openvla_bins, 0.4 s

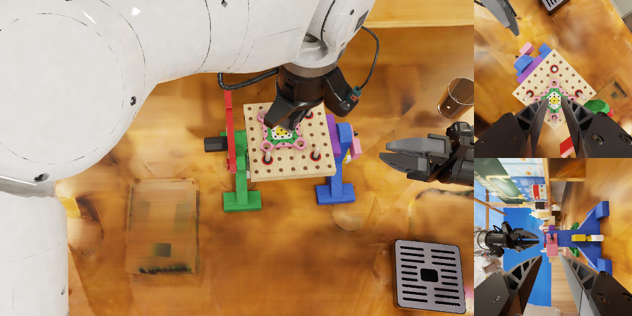R 262 -3 724, -98 -18 8, 0 42 91, 35. L 90 -57 677, 2 44 90, -64 69 -32, 31. Camera 784, 0 -42 -91

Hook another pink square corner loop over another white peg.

128 128 128 128 128 128 102 134 133 126 132 124 129 88
